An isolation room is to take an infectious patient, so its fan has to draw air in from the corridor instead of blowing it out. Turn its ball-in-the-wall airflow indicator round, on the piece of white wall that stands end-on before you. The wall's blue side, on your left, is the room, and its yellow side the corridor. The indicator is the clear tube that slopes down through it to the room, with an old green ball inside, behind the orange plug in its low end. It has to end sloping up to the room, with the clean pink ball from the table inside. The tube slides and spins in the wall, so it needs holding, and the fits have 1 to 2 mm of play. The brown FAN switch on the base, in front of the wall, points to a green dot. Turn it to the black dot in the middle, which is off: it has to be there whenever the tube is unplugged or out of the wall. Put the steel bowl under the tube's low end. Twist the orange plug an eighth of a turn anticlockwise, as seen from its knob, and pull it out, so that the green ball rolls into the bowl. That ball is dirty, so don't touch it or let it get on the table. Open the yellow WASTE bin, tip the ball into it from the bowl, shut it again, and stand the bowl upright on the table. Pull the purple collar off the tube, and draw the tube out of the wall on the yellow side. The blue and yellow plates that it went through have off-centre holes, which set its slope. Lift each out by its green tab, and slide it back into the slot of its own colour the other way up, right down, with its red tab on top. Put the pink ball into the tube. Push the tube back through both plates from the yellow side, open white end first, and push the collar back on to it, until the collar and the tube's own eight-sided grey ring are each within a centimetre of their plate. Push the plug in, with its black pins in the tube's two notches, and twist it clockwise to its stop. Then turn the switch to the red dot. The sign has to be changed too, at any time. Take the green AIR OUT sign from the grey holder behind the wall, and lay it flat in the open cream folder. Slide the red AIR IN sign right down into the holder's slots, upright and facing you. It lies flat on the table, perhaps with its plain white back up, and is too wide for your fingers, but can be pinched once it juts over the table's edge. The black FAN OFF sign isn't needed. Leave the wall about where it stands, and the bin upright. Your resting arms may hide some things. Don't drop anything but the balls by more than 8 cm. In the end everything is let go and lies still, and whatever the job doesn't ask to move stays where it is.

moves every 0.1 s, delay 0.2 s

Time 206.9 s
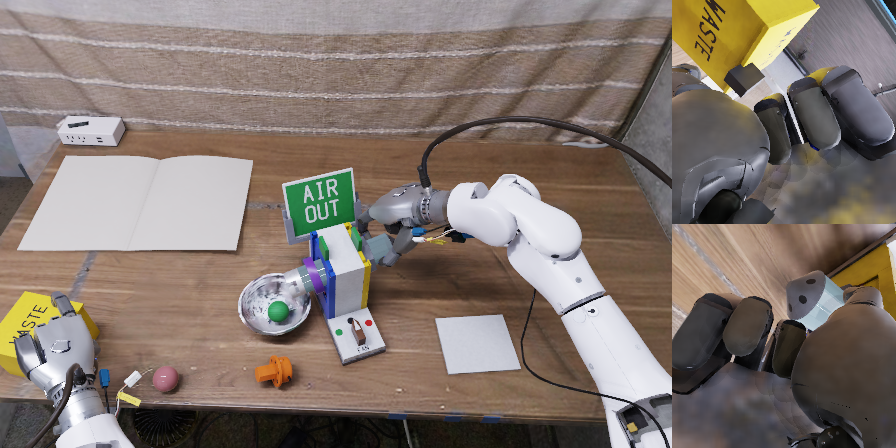C548 R522675388476597491535500406046e590632285 L394679348446571546446429546073e408642221

L473503507
L472486507498500499500
L480469506496500497500e488489491
L486458506495500494500e486486490
L483456504495499492500
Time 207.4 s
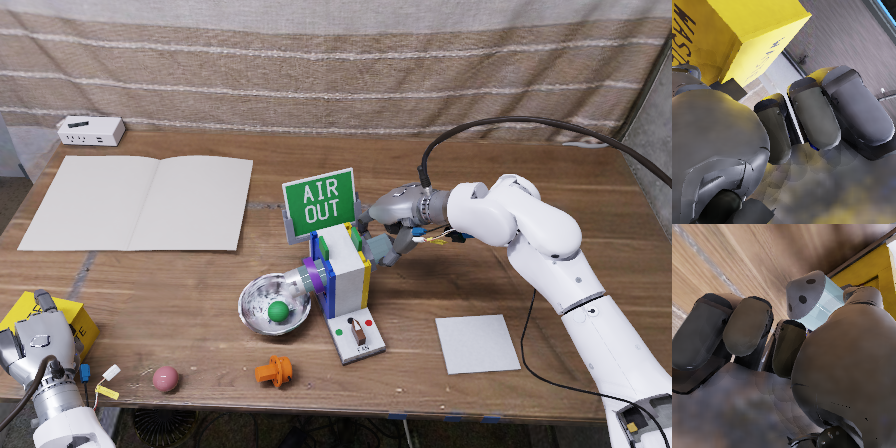C548 R522675388476597491535500406046e590632285 L386676351448574543444433549073e404639221

L478454506495500492500
L476455509495501493500
L470460510495500494500
L465464511495500494500
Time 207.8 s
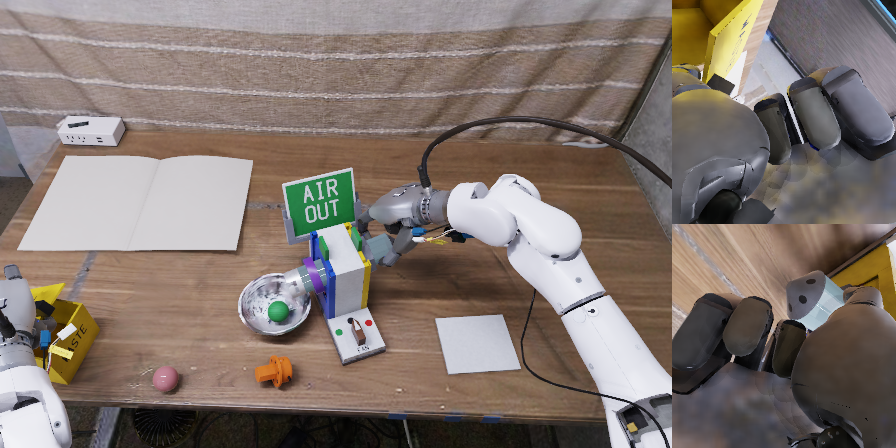C548 R522675388476597491535500406046e590632285 L377661352460585534435448555073e394630220

L462471511495500493500
L461475510495500494500
L470482507497499497500
L470487507497499497500
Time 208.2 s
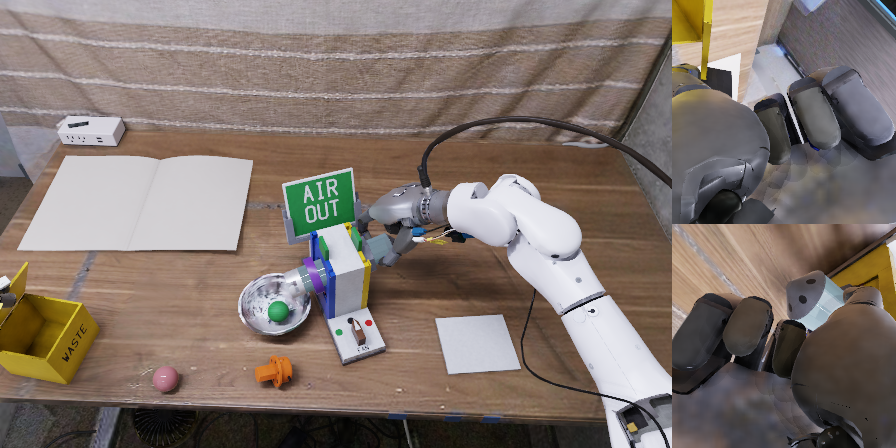C548 R522675388476597491535500406046e590632285 L364653356469591526431459559073e388623222

L473495507496500495500
L470493507497499496500
L481493505
L485496504499500499500
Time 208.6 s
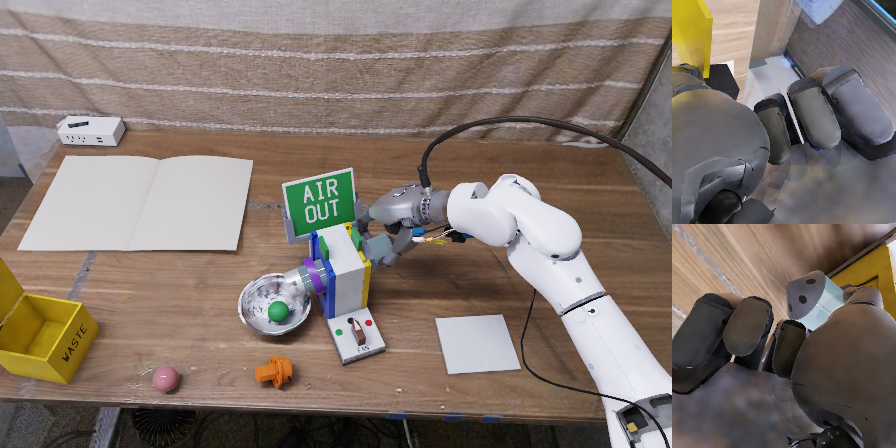C548 R522675388476597491535500406046e590632285 L355652358475594521428467561073e385620224

L488500504498500498500
L486500504498499498500
L489500504498500498500
L491500504
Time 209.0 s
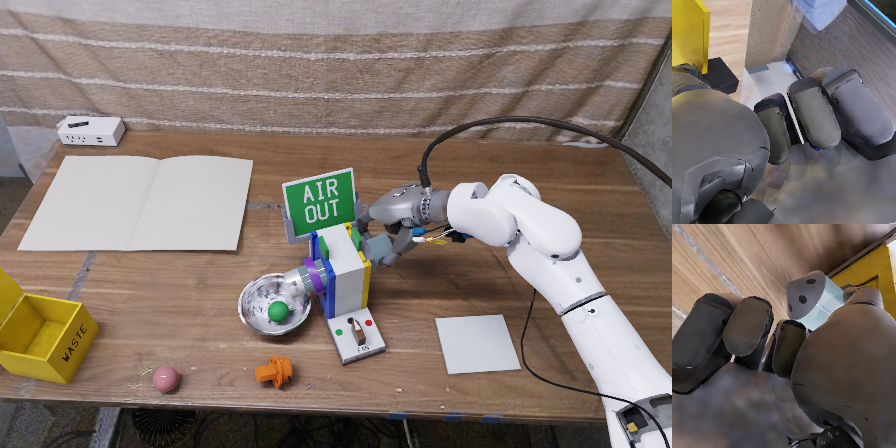C548 R522675388476597491535500406046e590632285 L351652359477595519427470562073e384619225

L491499503499500499500
L492499503499500498500
L492499503
L493499503499500499500
